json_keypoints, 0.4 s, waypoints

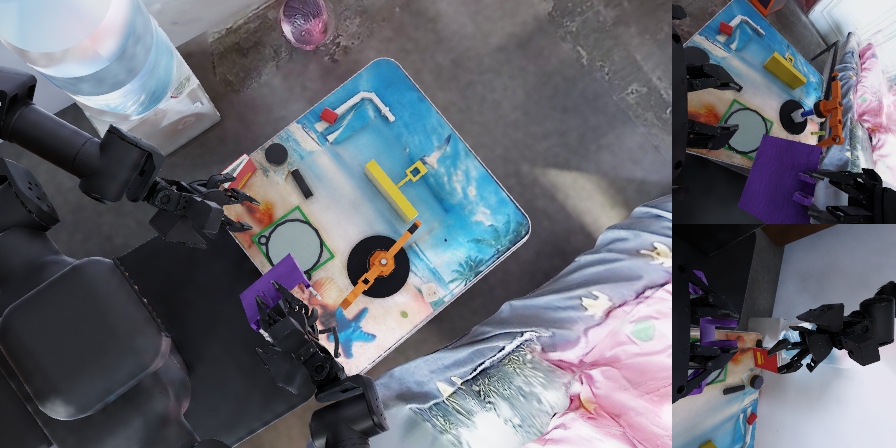R 217 -59 213, 1 89 -46, 100 2 7, 34. L 284 101 184, 51 -54 -68, -84 -47 -26, 46. Camera 313 -153 1497, 7 9 -99, 78 -62 0
{"right": {"points": [215.7, -166.0, 267.6, 190.4, -59.9, 210.8, 244.6, -58.7, 214.7]}, "left": {"points": [223.1, 165.1, 264.6, 256.3, 85.4, 175.1, 311.6, 116.3, 192.0]}}

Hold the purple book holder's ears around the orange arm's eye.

{"right": {"points": [235.4, -125.7, 275.0, 259.3, -21.4, 219.7, 277.6, -29.1, 216.8]}, "left": {"points": [223.3, 165.0, 264.8, 256.8, 85.5, 175.4, 311.4, 116.0, 192.1]}}
